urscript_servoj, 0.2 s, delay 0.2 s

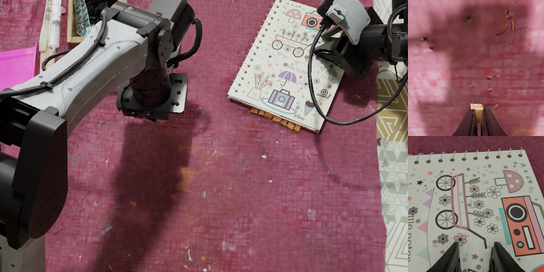R joints 5 124 79 -12 -38 -46, 487 -145 25, 38 64 -67, 87 -49 3, 29. L joints -24 120 90 -62 -1 -19, 355 133 28, -2 4 -100, -8 -100 -3, 7. Camera 1 -2 840, 36 7 -93, 2 -100 -6
servoj([0.0788, 2.1676, 1.3829, -0.2162, -0.6548, -0.8011]) # right
rq_move(181) # right
servoj([-0.4138, 2.1002, 1.5776, -1.0875, -0.0218, -0.3348]) # left
rq_move(237) # left

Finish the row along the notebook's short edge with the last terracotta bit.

servoj([0.0908, 2.1867, 1.3421, -0.2250, -0.6319, -0.8107]) # right
rq_move(180) # right
servoj([-0.4794, 2.1045, 1.6136, -1.0917, -0.0125, -0.0088]) # left
rq_move(255) # left
